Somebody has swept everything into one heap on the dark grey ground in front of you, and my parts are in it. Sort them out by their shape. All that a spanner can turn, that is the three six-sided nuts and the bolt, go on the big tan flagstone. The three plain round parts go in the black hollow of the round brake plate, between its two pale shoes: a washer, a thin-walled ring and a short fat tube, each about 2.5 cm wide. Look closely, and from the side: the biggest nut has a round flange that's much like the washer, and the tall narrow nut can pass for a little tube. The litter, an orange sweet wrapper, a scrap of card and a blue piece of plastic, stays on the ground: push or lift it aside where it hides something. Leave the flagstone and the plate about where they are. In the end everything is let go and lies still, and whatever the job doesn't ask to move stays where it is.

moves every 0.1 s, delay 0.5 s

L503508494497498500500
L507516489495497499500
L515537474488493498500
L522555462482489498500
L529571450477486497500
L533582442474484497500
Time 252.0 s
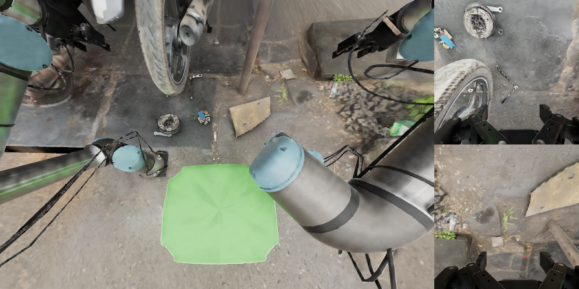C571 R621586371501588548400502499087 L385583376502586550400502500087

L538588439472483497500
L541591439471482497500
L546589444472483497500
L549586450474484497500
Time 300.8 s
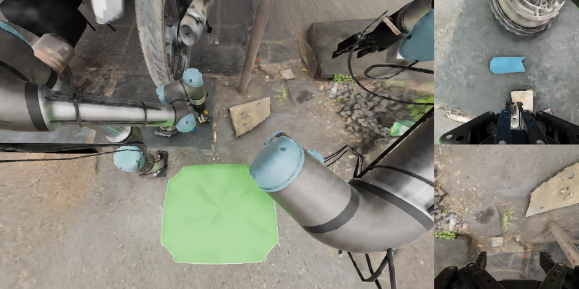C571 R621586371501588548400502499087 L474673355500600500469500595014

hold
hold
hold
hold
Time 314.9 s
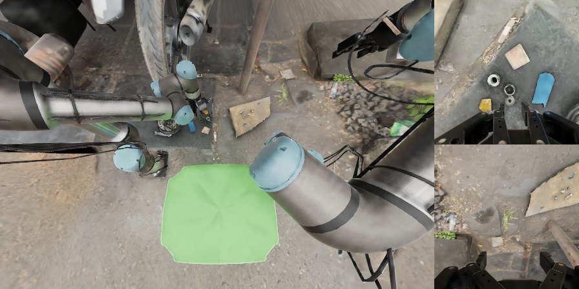C571 R621586371501588548400502499087 L467671363500600500421500439032

hold
hold
hold
hold
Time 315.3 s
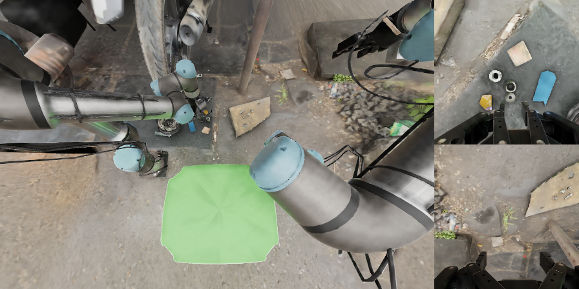C571 R621586371501588548400502499087 L467671364500600500422500437032

hold
L500505499
L500510499
L500522499
L499534499
L499540499
L499542499
L499535499
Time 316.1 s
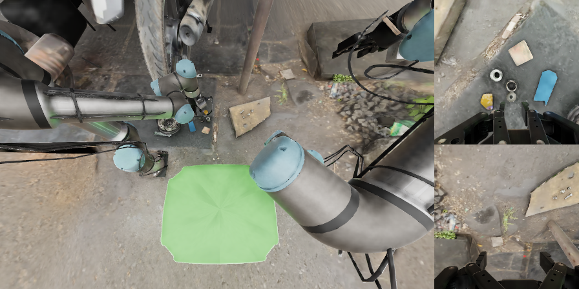C571 R621586371501588548400502499087 L467672364500600501422501437032

L499527499
L499518499
L499511499
L499507499
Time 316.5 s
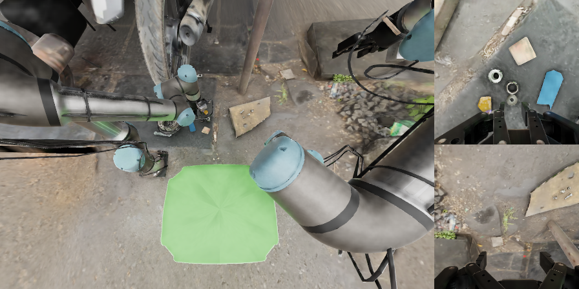C571 R621586371501588548400502499087 L467679364500600501422501437032

L499504499
L499502499
hold
hold
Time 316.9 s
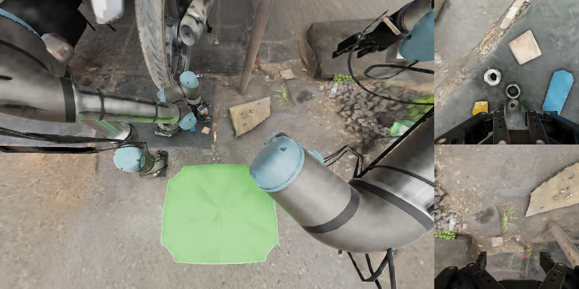C571 R621586371501588548400502499087 L467685364500600501422501437032

hold
hold
L500500500499500500468
L501500500499500500468
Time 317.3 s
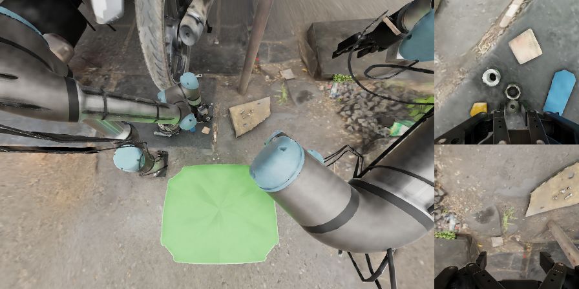C571 R621586371501588548400502499087 L467686364500600501422500437032

L501500500500500500468
hold
L500500501500500500475
L499500500500500500489
L499493500
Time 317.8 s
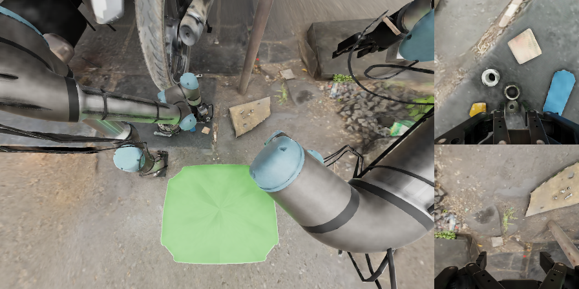C571 R621586371501588548400502499087 L467686364500600500422500437032

L499486500
L500470500
L501456501
L501454501
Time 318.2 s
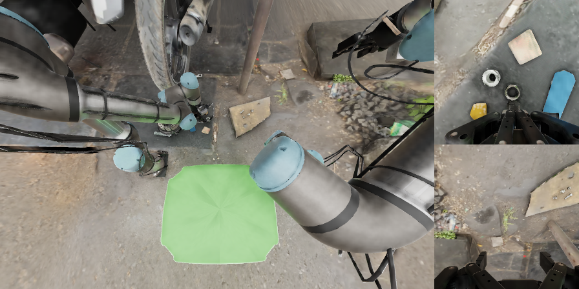C571 R621586371501588548400502499087 L467686364500600500422500437000

L501456501
L500468501
L500479501
L500488501
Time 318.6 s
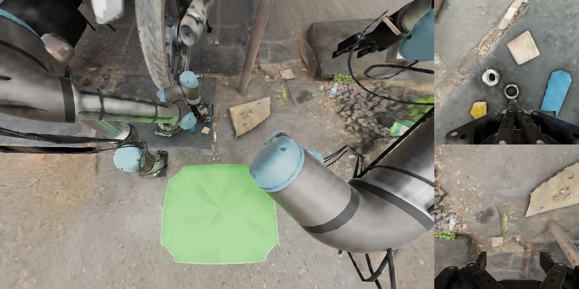C571 R621586371501588548400502499087 L467682364500600500422500437000

L500493500
L501496500
L501498500
hold
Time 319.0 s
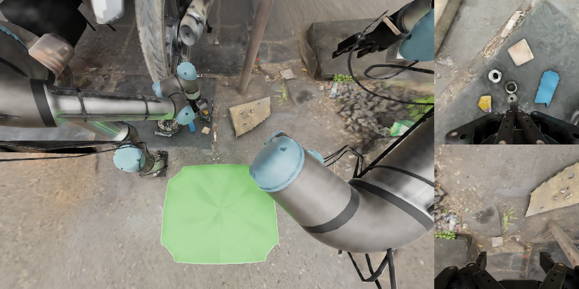C571 R621586371501588548400502499087 L467673364500600500422500437000

hold
hold
hold
L500501499500500500531
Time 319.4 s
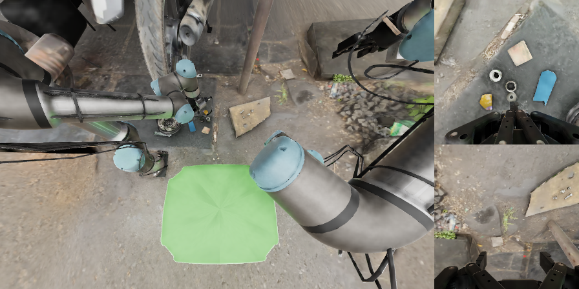C571 R621586371501588548400502499087 L467671364500600500422500437000

L498501499500500500531
L498501498500500500531
L498501499500500500531
L498500499500500500524
L499500499500500500510
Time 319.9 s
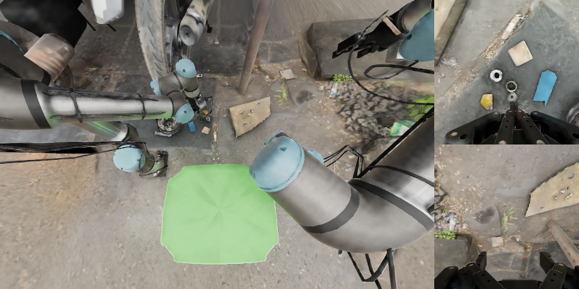C571 R621586371501588548400502499087 L467671364500600500422500437000

hold
hold
L499507500
L500513500
